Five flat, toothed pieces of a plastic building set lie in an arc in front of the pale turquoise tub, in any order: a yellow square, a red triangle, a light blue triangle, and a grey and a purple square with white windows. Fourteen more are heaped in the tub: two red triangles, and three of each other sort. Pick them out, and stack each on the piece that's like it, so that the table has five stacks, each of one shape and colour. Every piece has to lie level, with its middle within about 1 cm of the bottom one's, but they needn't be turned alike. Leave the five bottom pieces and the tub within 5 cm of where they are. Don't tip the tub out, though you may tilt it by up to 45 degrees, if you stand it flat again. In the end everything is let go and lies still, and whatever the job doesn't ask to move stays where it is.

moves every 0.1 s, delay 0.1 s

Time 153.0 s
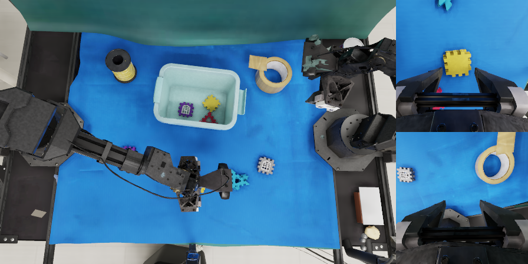C578 R579660315479598507520497598060 L501701252517598495502494400060

L500478501500498500500
L503460512501494499500
L508444522501491497500
L512441537502487496500
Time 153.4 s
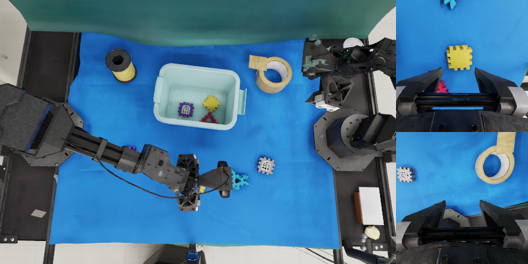C578 R579660315479598507520497598060 L500694254515599496505496400060

L514446546502485496500
L514454554502484496500
L514460558502483495500
L515466561502482495500
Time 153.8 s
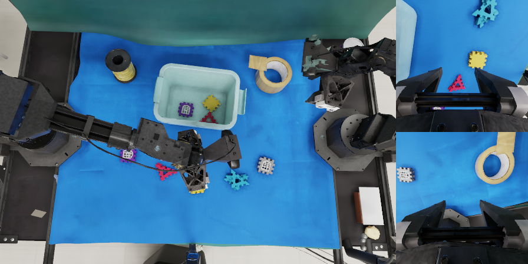C578 R579660315479598507520497598060 L504678270519598502521498402060

L515471563502482494500
L515479564502482494500
L515484566502482494500
L516495566502482494500
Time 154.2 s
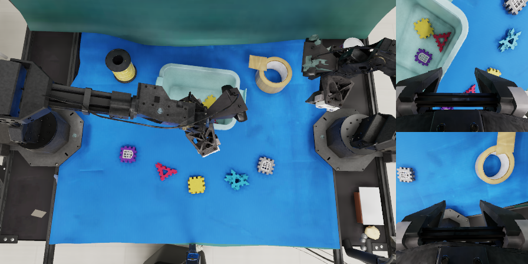C578 R579660315479598507520497598060 L509671292522597509541498409060

L516504565502483493500
L515525557501485494500
L514538550501486495500
L509545533501489497500
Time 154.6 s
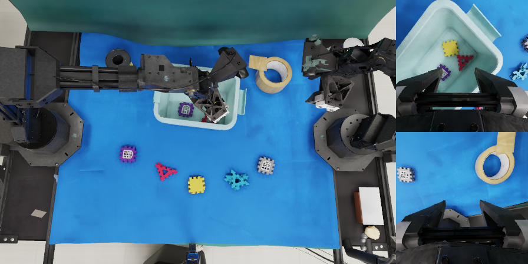C578 R579660315479598507520497598060 L514673313527595515559496419060

L504547519501492498500
L501537507501496499500
L500526501
L499516500
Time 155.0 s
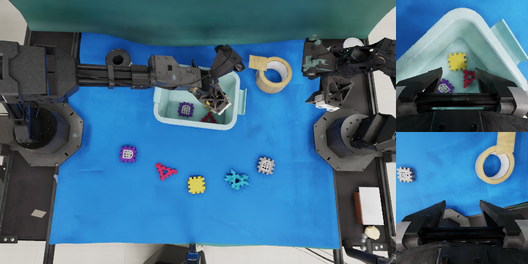C578 R579660315479598507520497598060 L516685320530594519565494424060

L498511500
L498508499
L498507499
L498506499
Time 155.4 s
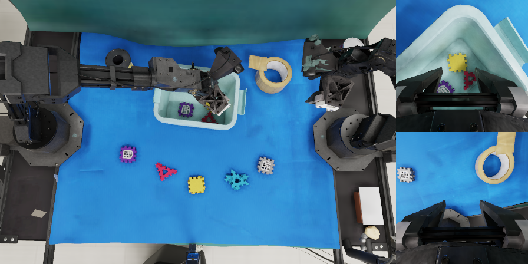C578 R579660315479598507520497598060 L516687320530594519565495424060

L498506499
L499505499
L499503499
hold
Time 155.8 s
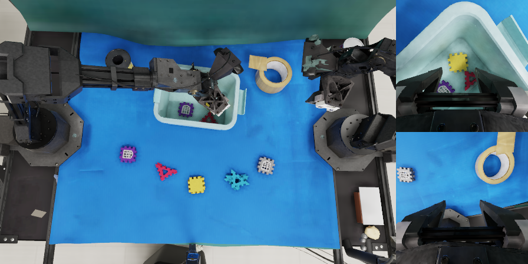C578 R579660315479598507520497598060 L516689320529594519566495425060

hold
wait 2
L501511501501499502500
L501522501503499503500
L502531500503499503500
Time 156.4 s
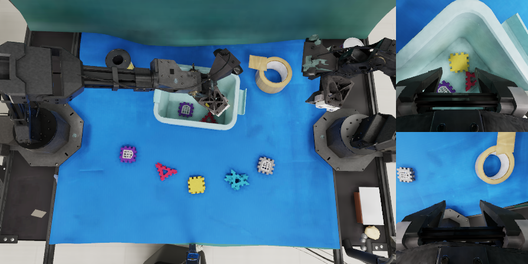C578 R579660315479598507520497598060 L515691321527594520567497426060

L505532500504500502500
L505528499
L504521499
L505511499
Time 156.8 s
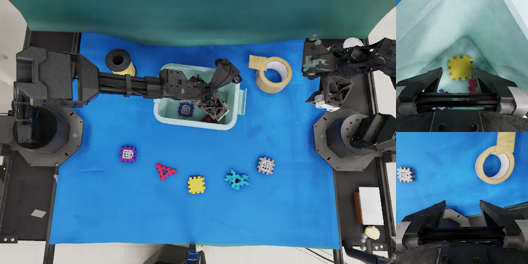C578 R579660315479598507520497598060 L516702321524594523568501426060

L504506499
L503502498
L502503499
L502502498
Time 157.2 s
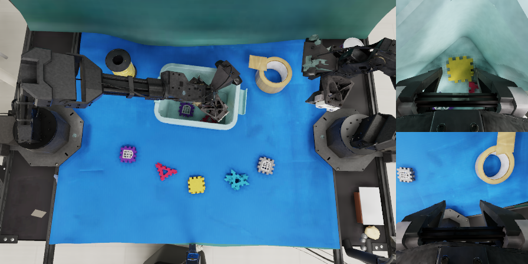C578 R579660315479598507520497598060 L517704321525594524567501426060

L501502499
L502502498
L502503498
L502502498
L501503498
L501503499
L502502499500500501494
L501501499500501501494
L501502499500501501488
L500502500499500500488
L500502499500500501488
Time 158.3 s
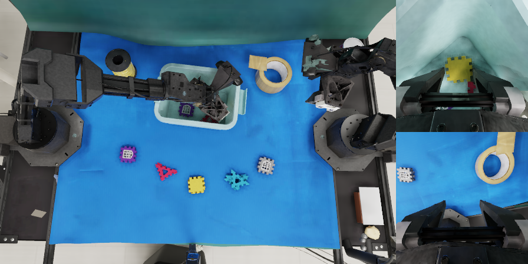C578 R579660315479598507520497598060 L517704321525594524567501426049

L500502500500500501488
L500502499500500501488
L500501499499500500494
L500502500500500500494
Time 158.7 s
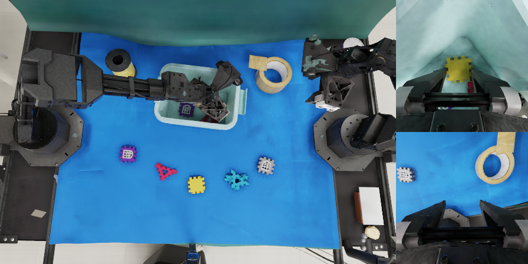C578 R579660315479598507520497598060 L517704321525594524567501426045

L500502499500500501494
L500501499500500501504
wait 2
L500502500
hold
L500491500
L500480500
L501457500500501500500
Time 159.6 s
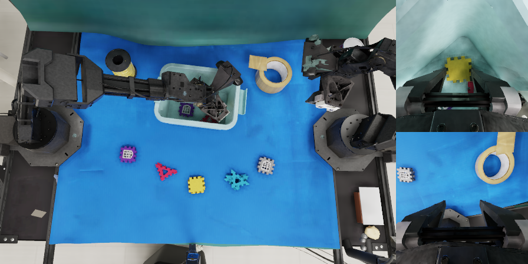C578 R579660315479598507520497598060 L516704321523594524567502426045

L503434500
L505419492500505496500
L504418483500509496500
L500430465499513497500
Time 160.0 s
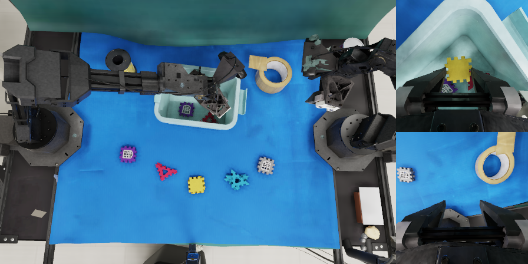C578 R579660315479598507520497598060 L515688320521595523565504424045

L497440450499514497500
L495456438499516497500
L493468433500518497500
L489485432500519498500
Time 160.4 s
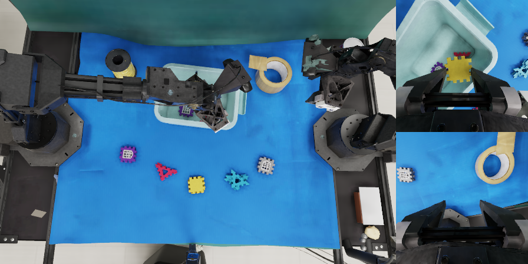C578 R579660315479598507520497598060 L514672303525595518551502414045

L487494432500519499500
L487503434499519498500
L488509436499519498500
L489518438500518497500
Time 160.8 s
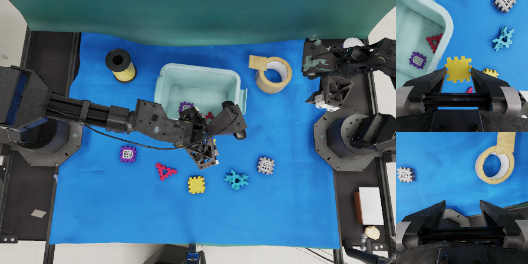C578 R579660315479598507520497598060 L509673280528595511531502405045

L489523440500517497500
L490534446500516498500
L491543451500515498500
L494544467500511499500
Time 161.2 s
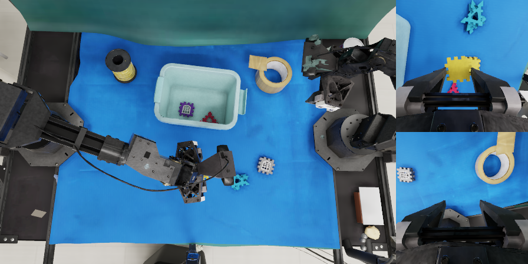C578 R579660315479598507520497598060 L506683260532595505511502401045

L496542480500508499500
L498533491500504499500
L499525497
L499516499
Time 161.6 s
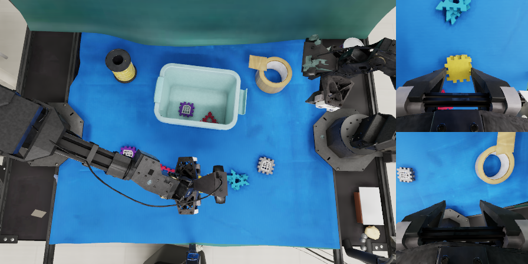C578 R579660315479598507520497598060 L504697253533594502502502400045

L499509498
L499503498
L499502499
hold
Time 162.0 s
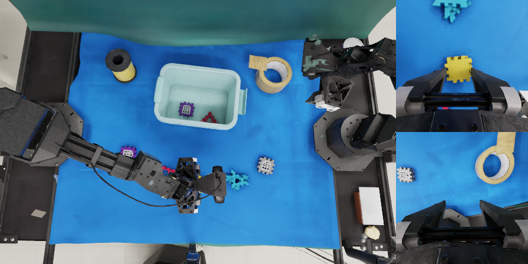C578 R579660315479598507520497598060 L504700253533594502502502400045

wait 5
L499499498
hold
hold
hold
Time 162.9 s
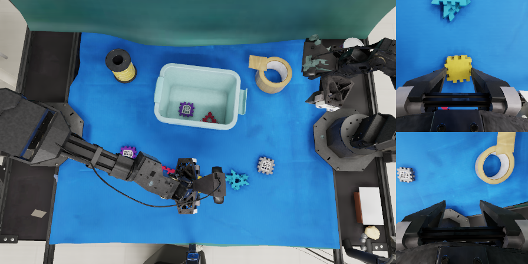C578 R579660315479598507520497598060 L504700253533594502502502400045

hold
L500498500500500500516
L501498500500500500516
L501497500500501500511
L501496500
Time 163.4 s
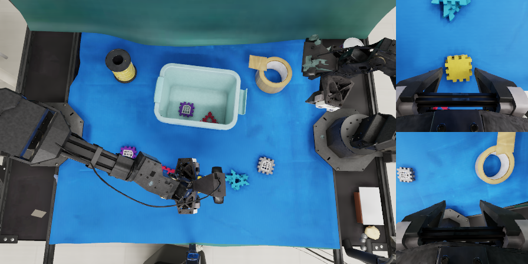C578 R579660315479598507520497598060 L504700253533594502502502400060

L501487501500502500500
L501477502501504500500
L501457512502514503500
L502442522503523505500
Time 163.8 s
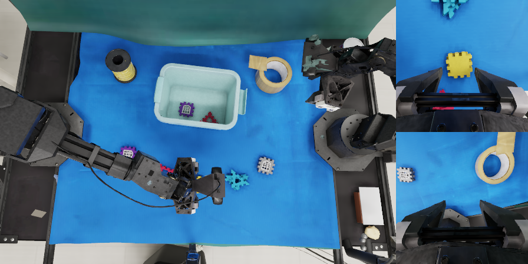C578 R579660315479598507520497598060 L502697253530595502496504400060

L502439537502529506500
L501445548502532507500
L499454552501534507500
L498461553500535507500
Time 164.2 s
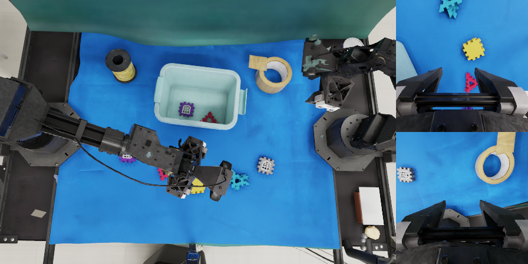C578 R579660315479598507520497598060 L501680265520598497457506410060

L497468553499536506500
L497473554498536506500
L498479556496536505500
L497485556495537505500
